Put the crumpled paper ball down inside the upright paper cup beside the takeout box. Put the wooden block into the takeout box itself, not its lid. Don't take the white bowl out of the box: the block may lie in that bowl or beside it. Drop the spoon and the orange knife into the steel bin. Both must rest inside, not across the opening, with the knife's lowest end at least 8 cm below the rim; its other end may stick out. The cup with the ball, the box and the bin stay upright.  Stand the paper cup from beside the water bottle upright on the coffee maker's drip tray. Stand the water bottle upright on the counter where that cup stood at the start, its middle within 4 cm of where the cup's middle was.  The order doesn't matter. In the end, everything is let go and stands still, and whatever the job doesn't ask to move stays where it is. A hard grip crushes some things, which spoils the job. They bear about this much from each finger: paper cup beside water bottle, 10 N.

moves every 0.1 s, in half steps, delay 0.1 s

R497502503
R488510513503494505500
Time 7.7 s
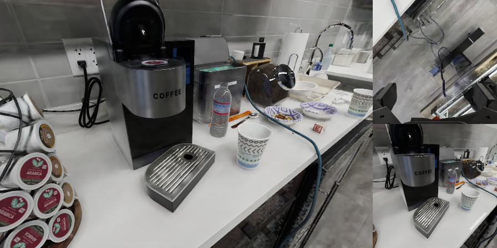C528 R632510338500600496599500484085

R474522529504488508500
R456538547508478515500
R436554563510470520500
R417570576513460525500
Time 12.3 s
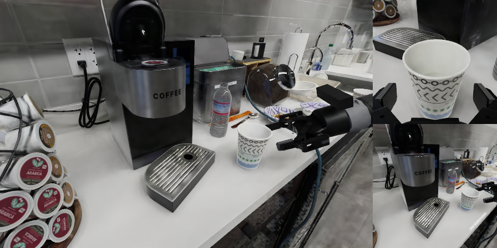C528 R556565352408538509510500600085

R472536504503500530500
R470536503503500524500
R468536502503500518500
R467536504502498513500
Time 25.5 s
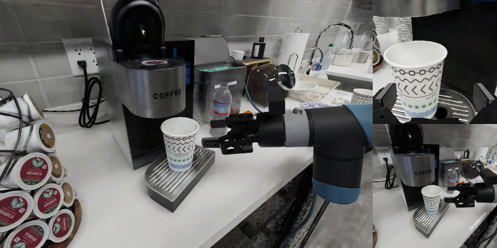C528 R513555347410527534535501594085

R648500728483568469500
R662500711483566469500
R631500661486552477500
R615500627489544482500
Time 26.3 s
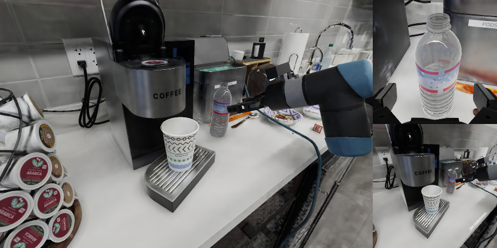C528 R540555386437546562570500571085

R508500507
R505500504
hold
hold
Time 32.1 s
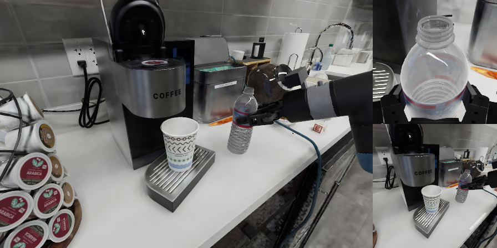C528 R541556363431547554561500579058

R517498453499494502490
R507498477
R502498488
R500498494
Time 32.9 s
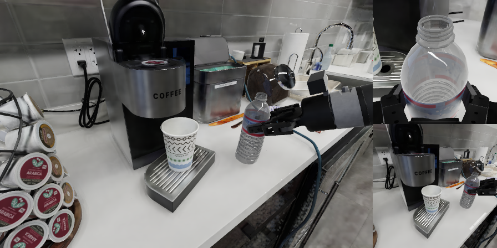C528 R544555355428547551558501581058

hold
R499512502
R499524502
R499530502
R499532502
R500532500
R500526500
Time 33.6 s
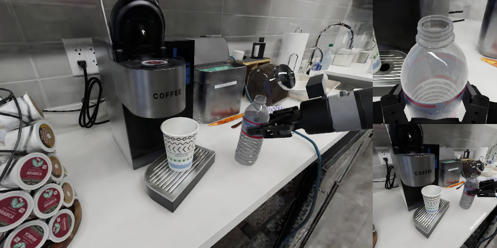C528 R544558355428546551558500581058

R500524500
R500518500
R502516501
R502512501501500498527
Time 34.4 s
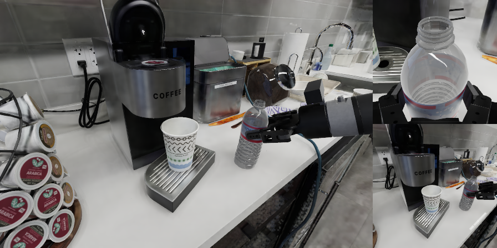C528 R544560355428546551558500581068

R500506500498500499509
R500504500
hold
hold
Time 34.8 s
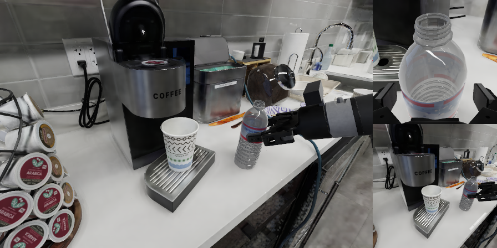C528 R544561355428547551558500581085

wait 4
R508490496500498494500
R513482492498496487500
R518472489498494480500
R519464487497492476500
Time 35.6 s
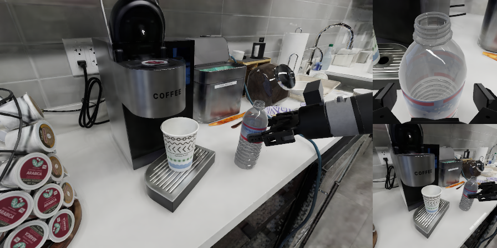C528 R545561355429549550558500582085

R519458487498490474500
R519454487498490474500
R516450490498490474500
R515448492498490474500
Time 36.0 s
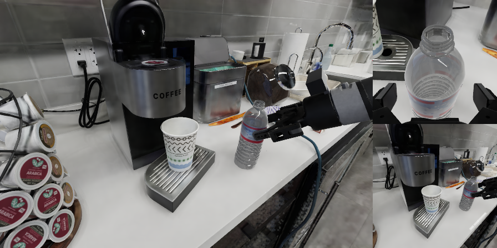C528 R547557353433557547554495584085

R513446494498490474500
R510444495498490474500
R508444496498490474500
R506442495498490474500
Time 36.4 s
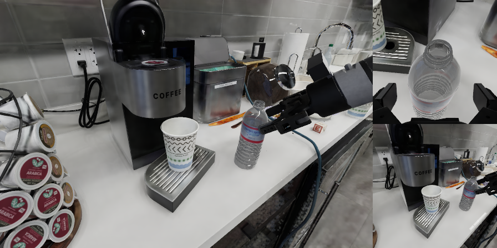C528 R549552352438565543550491586085

R503442497498490474500
R503442499498490474500
R501442498498490474460
R500442500498490474460
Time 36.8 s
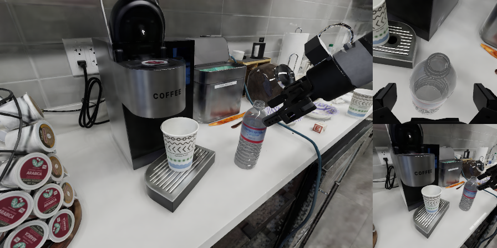C528 R549546352444573539545488588085

R498442499499490477460
R496440501500490481490
R495440503501490484460
R495440503500490487470
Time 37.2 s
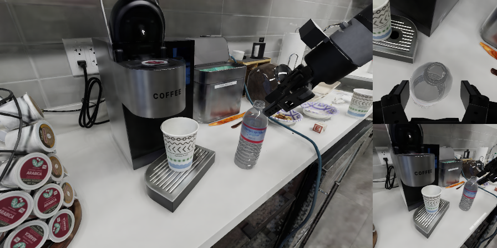C528 R549541352450579536540485590051

R494440505502490488483
R495446503501492490483
R495446503503492490494
R493446502503492490500
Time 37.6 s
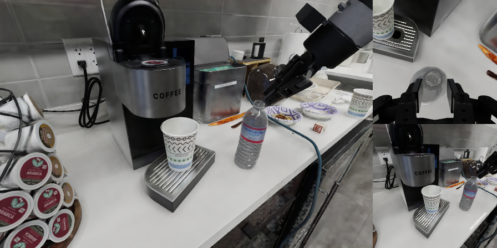C528 R549535352453582533536483592028

R493444502503492490500
R492442504501490490500
R492440504501490490500
R495446503501492492500
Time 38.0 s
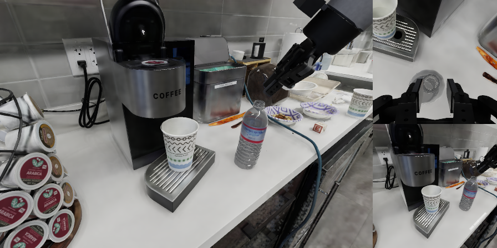C528 R548530352455584532532482593028

R495458503502494494500
R497470501
R498478499
R498484499
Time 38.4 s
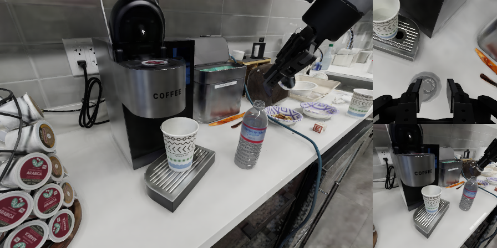C528 R548525353457585530529481594028

R498486499
R498488499
R500490500
R500492500
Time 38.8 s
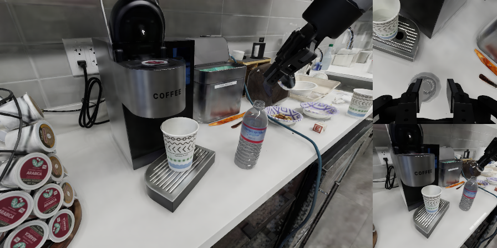C528 R547524353457585530529481594028

R500496500
hold
hold
hold
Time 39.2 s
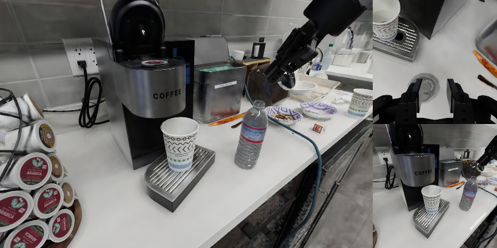C528 R547523353457585531528480594028

hold
R501504504501498498500
R500510519502494494500
R500522540502488488500
R500538567502480480500
R502556593503472470500
R506574619503464463500
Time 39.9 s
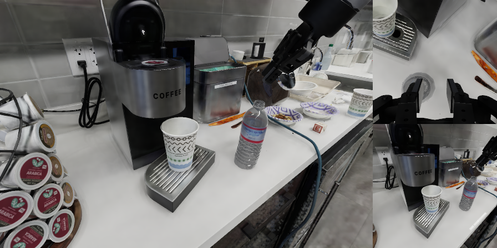C528 R547525357459586530523478595028

R512590640503456457500
R519606657502450454500
R526618668499444451500
R537630673495438450500
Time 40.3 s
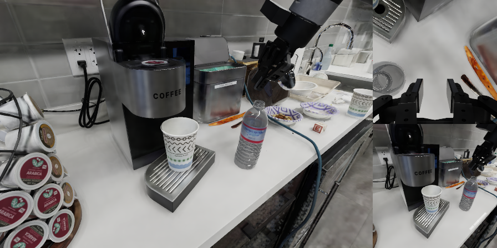C528 R548534372469592526502474596028

R545640674492434451500
R555646671487432454500
R564648663484432457500
R567648652481434460500
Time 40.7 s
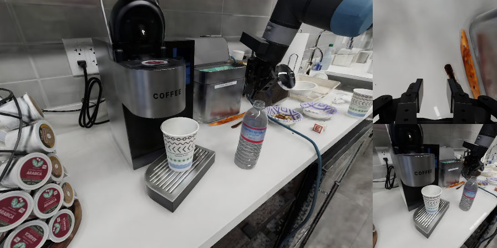C528 R553549393482597517472478593028

R569642638479438466500
R569632621479444472500
R565618600480450477500
R555600578483460482500
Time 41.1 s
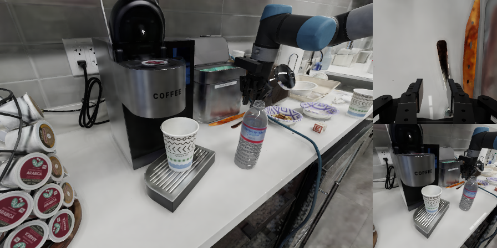C528 R560565410494600507446491584028

R543576558487470488500
R528552536490482493500
R519534521493490496500
R512522510497496497500
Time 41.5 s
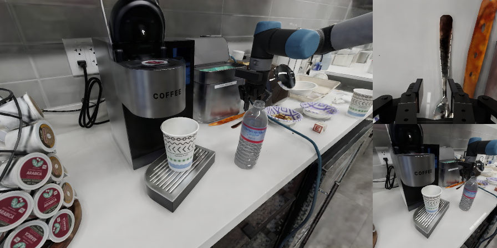C528 R565574417499600501434498575028

R507516504
R505512504
R504510501
R504510501
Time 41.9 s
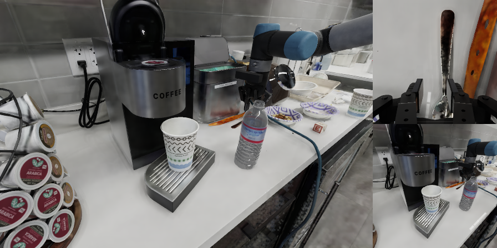C528 R566576418500600501433499575028

R502508501
R502504501
hold
hold
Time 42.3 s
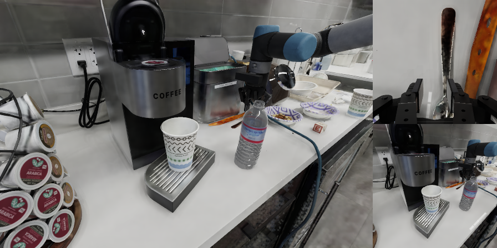C528 R567577418500600500433500575028

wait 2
R497510503
R493520508500502500500
R493526510
R492534512
R493538510500504500500
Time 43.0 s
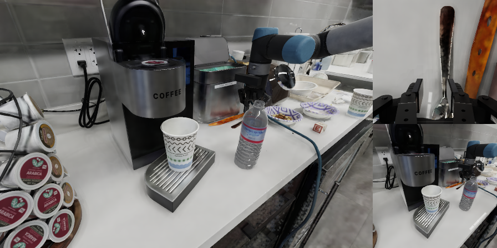C528 R566579419500600500434500575028

R493536508
R494532506
R495528503
R496522501
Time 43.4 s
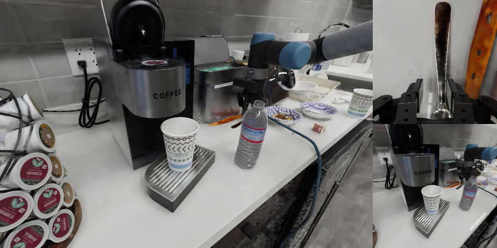C528 R566583420500600500435500576028

R498516499
R498512499
R499508497
R499506497500500500472
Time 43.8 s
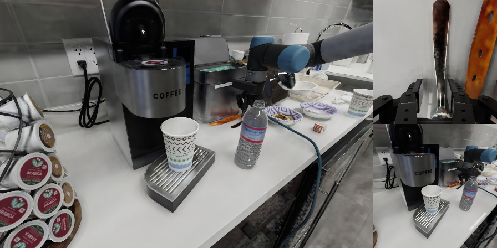C528 R566585421500600500435500576028

R499504497500500500472
R499504497500500500472
hold
R499502497500500500485
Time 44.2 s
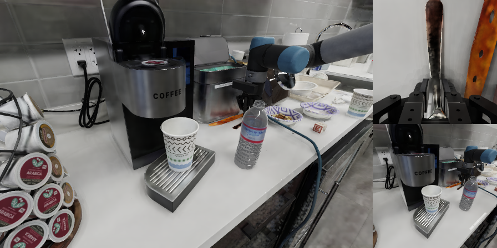C528 R566585421500600500435500576012

R499502497498500499490
R499502497498500499490
R499502497498500499490
R493500489
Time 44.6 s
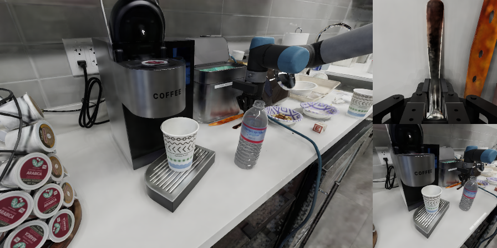C528 R565585421500600500435500576010

R486500479
R480500471
R474498462
R500500500
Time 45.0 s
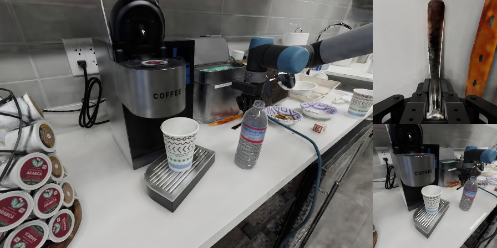C528 R565585420500600500435500576010

R500500500
R505500506
R505500506
R503500503
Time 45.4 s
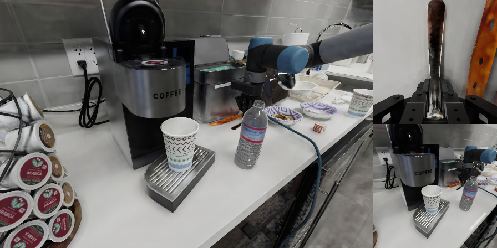C528 R564585419500600500435500576010

hold
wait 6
R500492500
R500484500
R494482492
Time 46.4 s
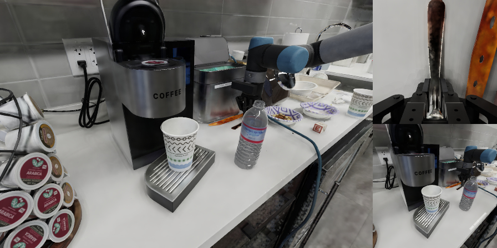C528 R565585419500600499435501576010

R486482483
R481482475
R475482467
R474482462
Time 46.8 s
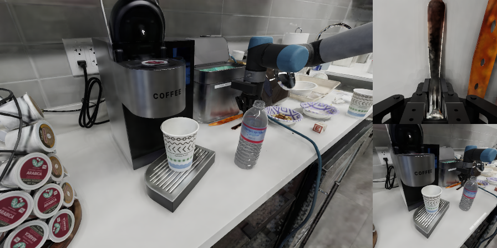C528 R564585418501600499435501576010

R472482462
R478482470
R477482472
R479482472
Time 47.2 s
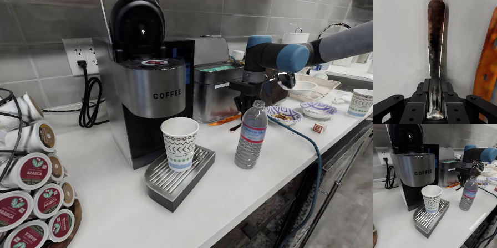C528 R561584414501600499435502576010

R481482475
R481480475
R482480477
R482480477
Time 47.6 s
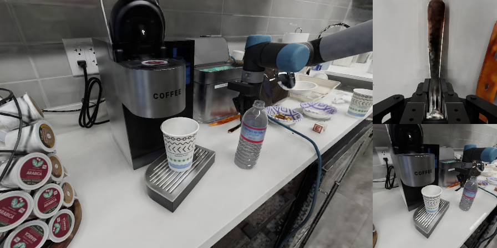C528 R559583411501600499435502576010

R484482478
R485482481
R487480481
R488480484
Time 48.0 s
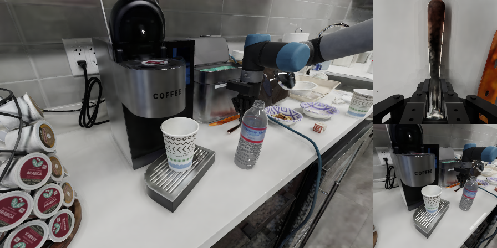C528 R558583409501600499435501576010

R488480486
R490482486
R490482486
R492484487
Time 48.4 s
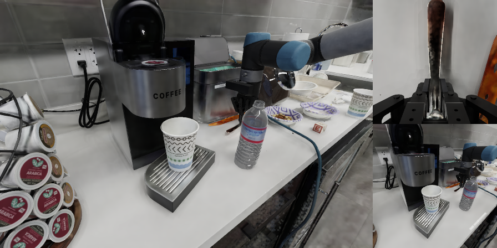C528 R557582407501600499435501576010

R490476486
R488468484
R490470486
R491472489
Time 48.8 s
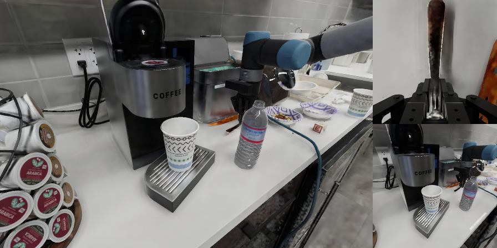C528 R556581406501600499435501576010

R492476493
R493480496
R494484498
R496488499
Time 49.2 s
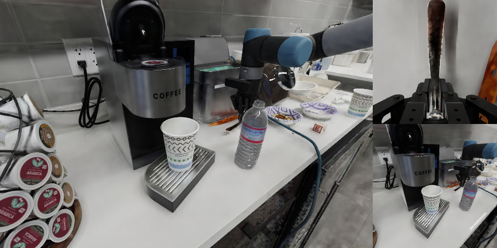C528 R555578405501600499435501576010

R498494499
hold
hold
R501504503
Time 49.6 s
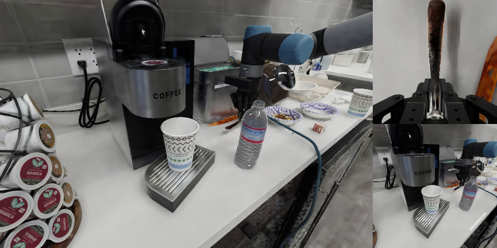C528 R555577405500600500435500576010

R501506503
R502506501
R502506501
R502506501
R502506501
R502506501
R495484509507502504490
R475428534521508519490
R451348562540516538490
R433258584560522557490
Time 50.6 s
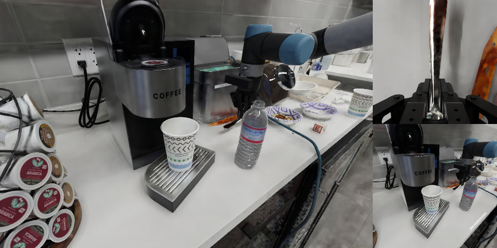C528 R554575407498600503436496577006

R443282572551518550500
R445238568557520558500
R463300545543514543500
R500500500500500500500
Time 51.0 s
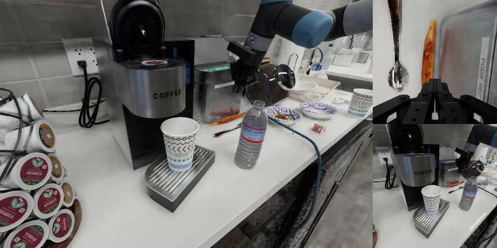C528 R546549416478594526446466577001

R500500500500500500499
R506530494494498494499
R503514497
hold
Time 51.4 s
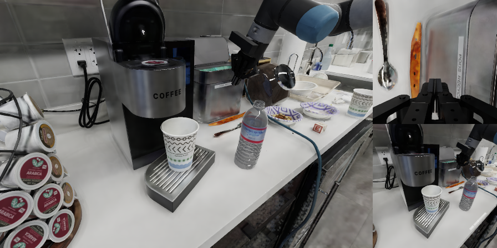C528 R546546417475593528448462577001

hold
hold
R500510494497500497527
R499522489494500494527
R499532485492500491527
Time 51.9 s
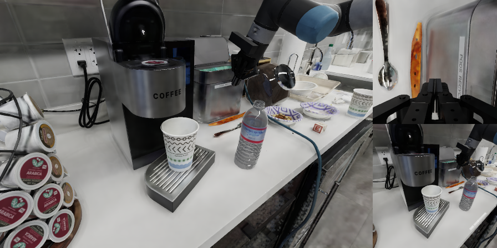C528 R546546417476593528448463577001

R497540482490500491527
R496542480488500490514
R496544480488498490500
R497544478488498490500
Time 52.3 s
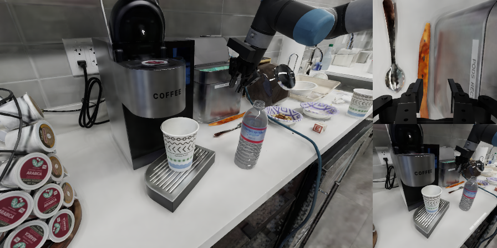C528 R546551415479595524447468578028

R497544478488498490500
R497544478488498490500
R496544480488500490500
R496544480488500490500
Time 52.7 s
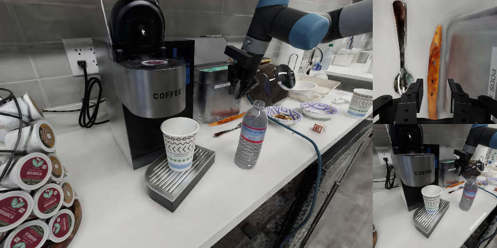C528 R546556412483597519445474579028

R496542480488500490500
R496542480489500488500
R496542480489498488500
R494544479489498488500
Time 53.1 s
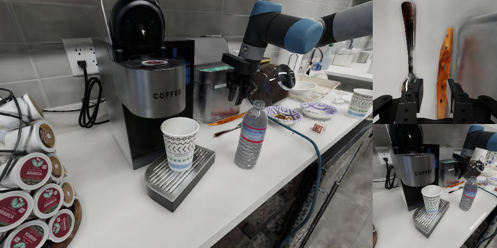C528 R546562410487598515444480581028

R496542480488498490500
R496540480490500491500
R495538482490500491500
R497534484492500491500
